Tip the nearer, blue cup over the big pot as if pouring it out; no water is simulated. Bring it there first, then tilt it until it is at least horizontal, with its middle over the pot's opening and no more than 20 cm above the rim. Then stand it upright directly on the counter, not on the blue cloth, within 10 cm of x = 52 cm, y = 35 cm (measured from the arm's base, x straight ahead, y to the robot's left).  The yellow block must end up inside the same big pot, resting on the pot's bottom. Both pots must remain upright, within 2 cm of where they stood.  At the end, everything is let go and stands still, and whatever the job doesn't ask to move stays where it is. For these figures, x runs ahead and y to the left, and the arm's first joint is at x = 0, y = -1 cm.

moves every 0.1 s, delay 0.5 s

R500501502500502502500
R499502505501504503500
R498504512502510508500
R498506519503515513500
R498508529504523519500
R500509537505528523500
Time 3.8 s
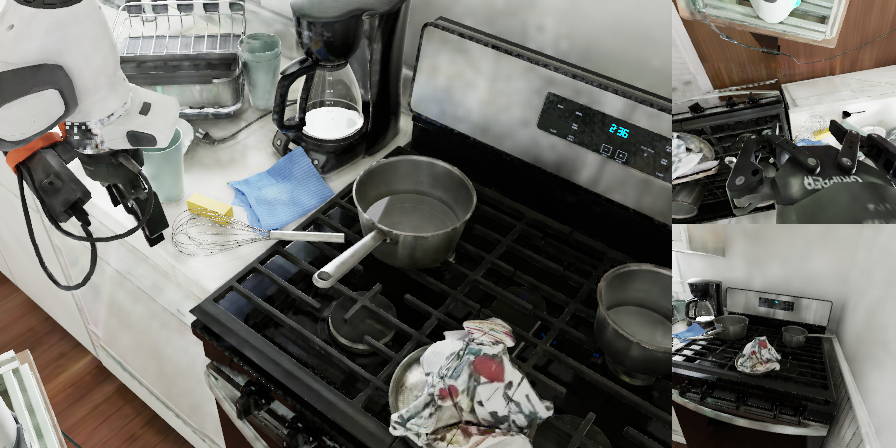C544 R436659414502599512434492575088e348586322

R503510543506532527500
R505511546506534529500
R506512547506535529500
R506512548505535529500
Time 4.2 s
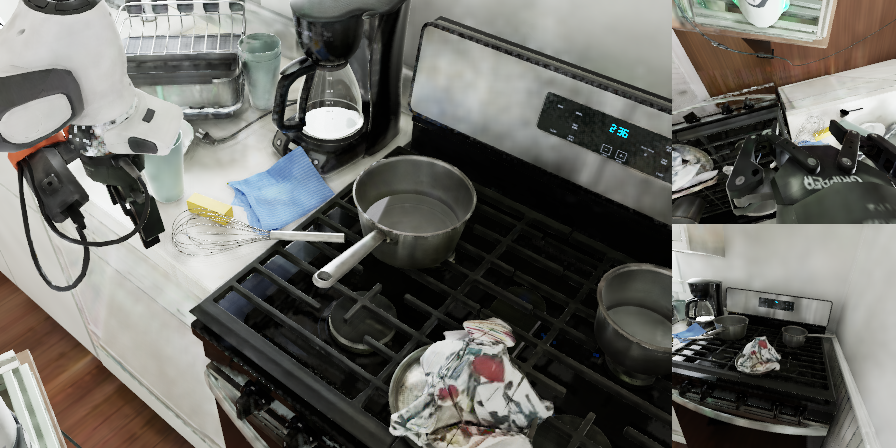C544 R433661416496599513441487580088e350584324

R505512548505535529500
R504511547505535529500
R504511547505536529500
R504511546505536529500
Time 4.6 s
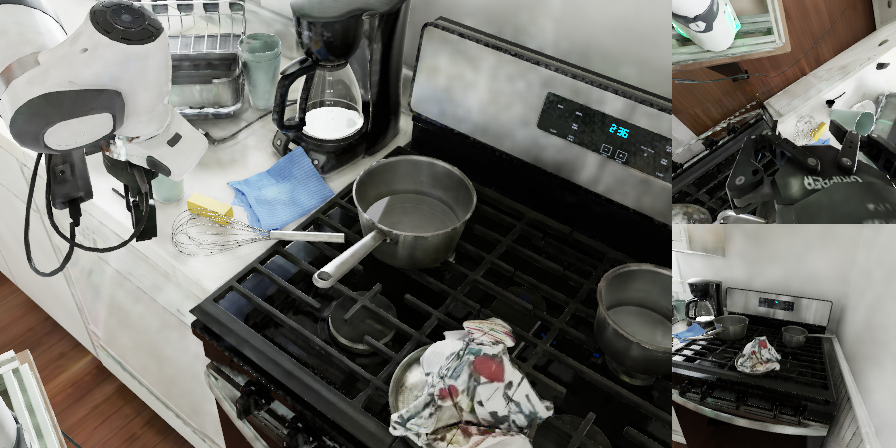C544 R431665427476594524473470591088e359577332

R504512546505535529500
R502513545505535529500
R500515544505535529500
R499516543505535529500
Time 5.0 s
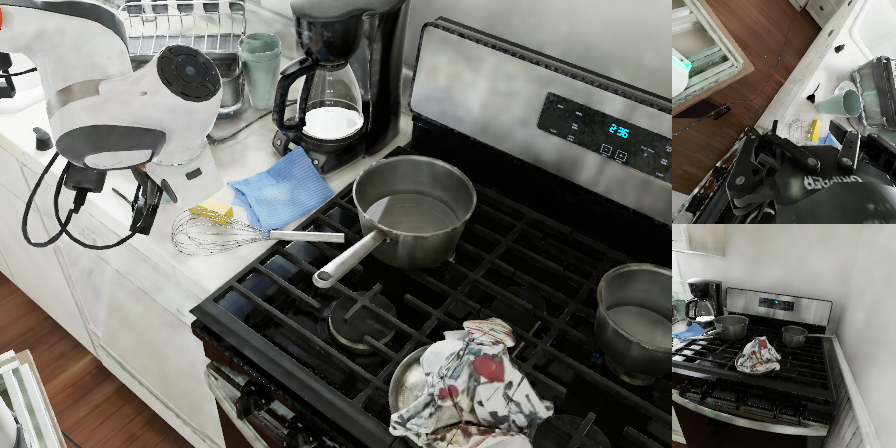C544 R430669438462584538510463592088e369571339

R499516541504535529500
R500516540504534529500
R500515535503530525500
R500513530502526522500
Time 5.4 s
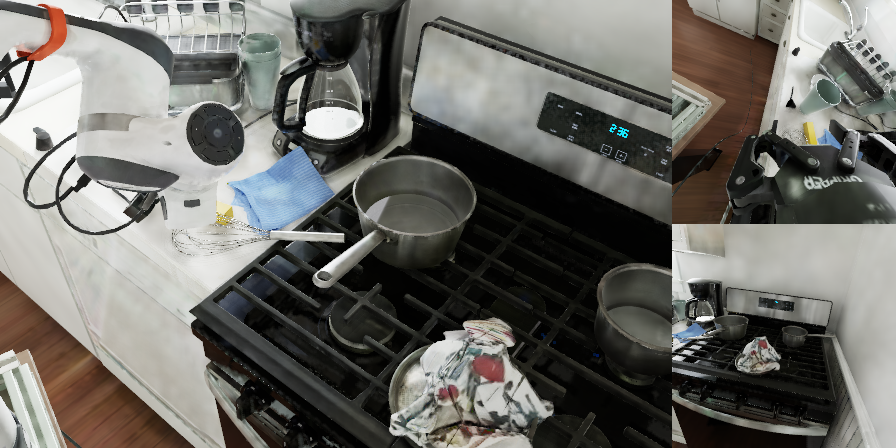C544 R430672453456567560555467576088e378568347

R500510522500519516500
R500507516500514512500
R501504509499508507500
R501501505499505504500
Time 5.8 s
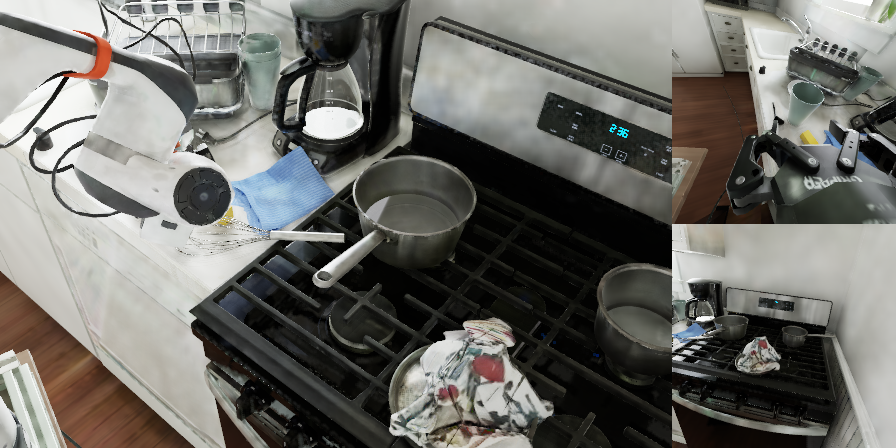C544 R430676466463550579585483550088e385568352

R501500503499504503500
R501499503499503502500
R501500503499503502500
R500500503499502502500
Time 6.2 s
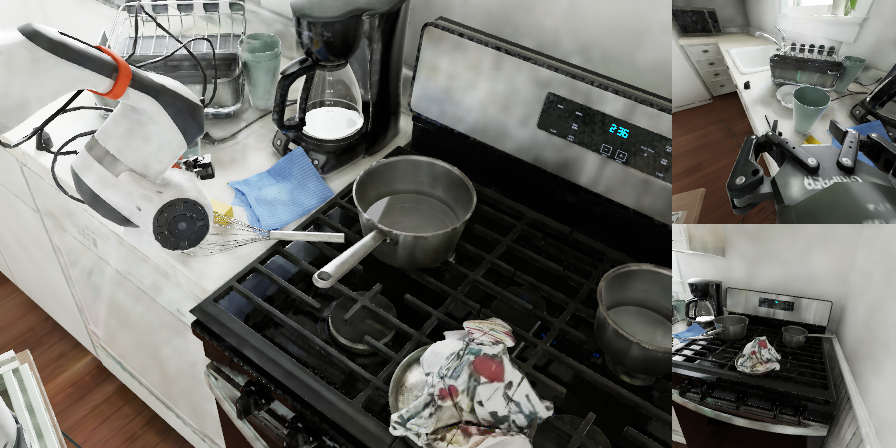C544 R429679472471542586594497534088e389567357

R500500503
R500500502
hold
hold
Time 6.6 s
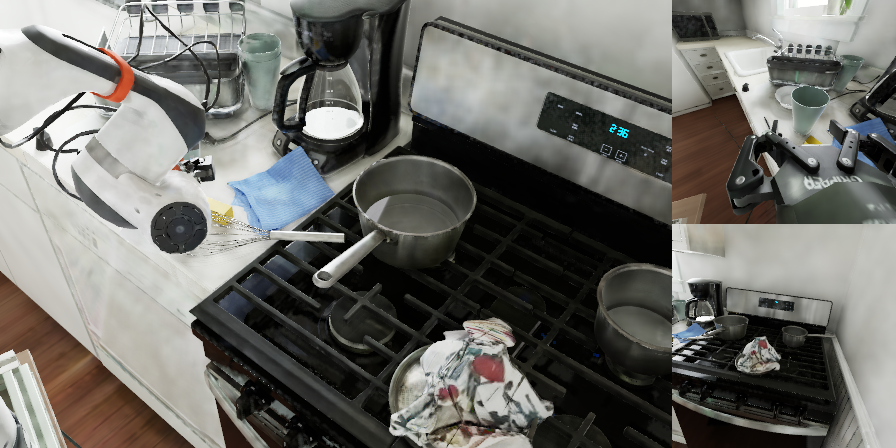C544 R430679472472542586595498532088e389567357

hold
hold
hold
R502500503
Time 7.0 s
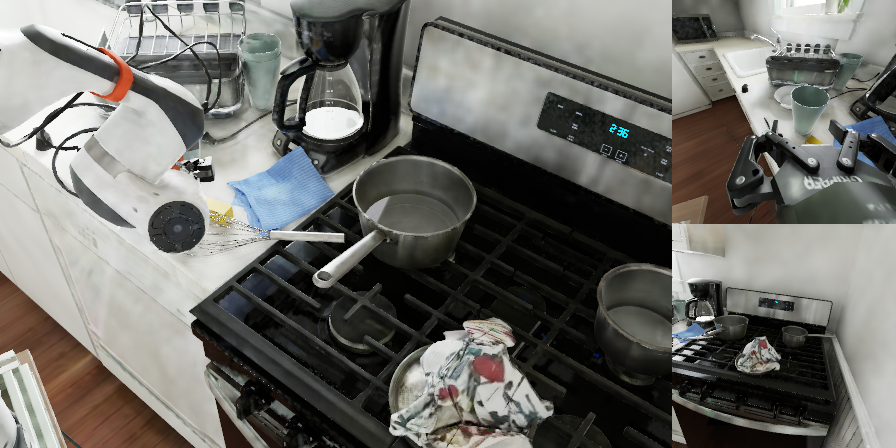C544 R429679473472542586595500530088e389567357

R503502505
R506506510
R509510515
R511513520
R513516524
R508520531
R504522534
